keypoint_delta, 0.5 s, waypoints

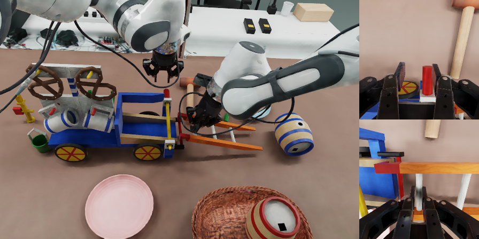R 123 648 535, -27 96 -2, 96 27 8, 11. L -5 561 687, -3 97 25, 100 0 10, 40. Camera 745, 8 75 66, 99 -10 0

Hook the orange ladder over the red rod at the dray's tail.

R497521501511504502489498500 L501502500506500500497500501
